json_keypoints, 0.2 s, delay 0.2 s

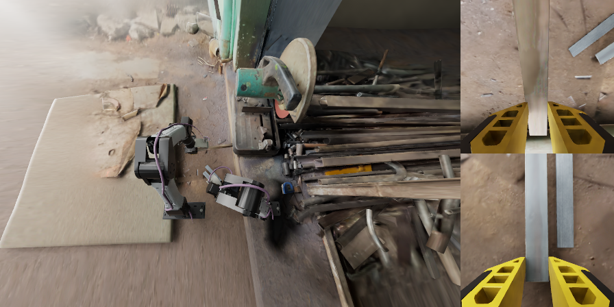R 128 38 36, 32 30 -90, 68 -73 0, 25. L 350 177 127, 0 -9 -100, -99 -10 1, 21. Camera 39 -5 886, 35 -5 -94, -2 -100 4
{"right": {"points": [89.9, 1.8, 143.7, 113.0, 54.3, 35.8, 143.9, 21.2, 35.9]}, "left": {"points": [350.0, 188.6, 246.4, 329.1, 175.1, 127.2, 370.2, 179.4, 126.7]}}

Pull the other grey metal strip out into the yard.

{"right": {"points": [88.3, -5.6, 126.8, 120.0, 37.3, 18.9, 133.7, 22.7, 18.9]}, "left": {"points": [350.0, 188.8, 245.5, 340.3, 177.6, 126.0, 360.2, 179.7, 125.9]}}
